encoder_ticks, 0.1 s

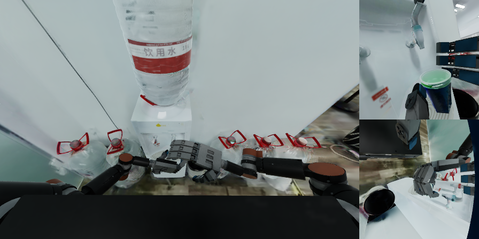R joints 142 -74 -17 64 -130 -55 7, 372 -50 645, 10 35 -93, -74 -60 -30, 142, tips -102 -35 149, -162 -198 129, -135 -219 125, -110 -243 118. L joints -104 -95 -70 43 -82 -65 31, 510 43 561, 99 -15 -1, -15 -97 19, 44, tips -100 59 139, -112 135 142, -70 127 131, -41 138 124. Torso joints 350. Base. Head 0 48. Camera 129 -1 1291, 67 0 -74, 0 -100 0
3668,1211,1850,2771,567,1424,2130,142,-102,-35,149,-162,-198,129,-135,-219,125,-110,-243,118,866,970,1257,2537,1112,1310,2398,44,-100,59,139,-112,135,142,-70,127,131,-41,138,124,350,0,0,2048,2048,2592

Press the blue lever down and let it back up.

3663,1211,1846,2763,564,1415,2133,141,-102,-35,149,-162,-198,129,-135,-219,125,-110,-244,117,866,970,1257,2537,1112,1310,2398,42,-100,60,139,-112,135,142,-70,127,131,-42,138,124,350,0,0,2048,2048,2592
